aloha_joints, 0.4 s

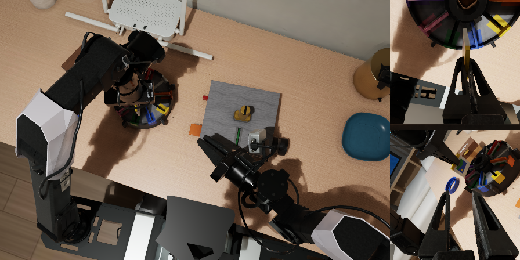R joints 57 101 -27 -71 2 44, 244 29 182, 51 85 -10, 51 -39 -77, 22. L joints -24 112 -109 79 3 -41, 311 211 137, 1 0 -100, 28 -96 0, 3. Camera 99 21 929, 22 5 -98, 21 -98 0
[-0.413, 1.958, -1.903, 1.372, 0.054, -0.712, 0.04, 1.003, 1.766, -0.479, -1.246, 0.033, 0.762, 0.23]

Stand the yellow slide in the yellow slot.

[-0.451, 2.011, -1.981, 1.403, 0.054, -1.047, 0.00, 1.003, 1.766, -0.479, -1.246, 0.033, 0.762, 0.24]
